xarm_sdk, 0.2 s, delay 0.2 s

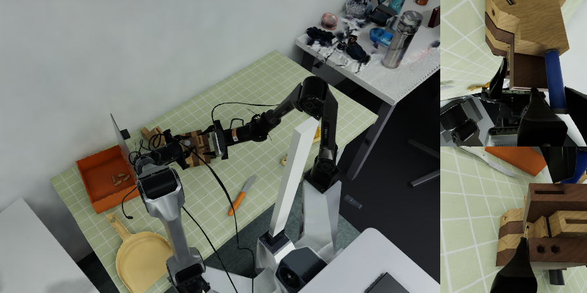R 347 -37 91, 64 56 -52, 75 -33 57, 64. L 347 29 149, 20 -88 -43, 83 -8 55, 33. Camera -321 443 1147, 47 -39 -79, -64 -77 0
right.set_servo_cartesian([346.9, -37.0, 91.4, 132.3, -39.3, 101.0])
right.set_gripper_position(541)
left.set_servo_cartesian([347.2, 29.3, 148.8, 128.5, 45.8, 42.3])
left.set_gripper_position(278)

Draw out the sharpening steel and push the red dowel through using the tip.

right.set_gripper_position(445)
left.set_servo_cartesian([355.9, 38.9, 143.1, 129.9, 44.5, 45.8])
left.set_gripper_position(282)
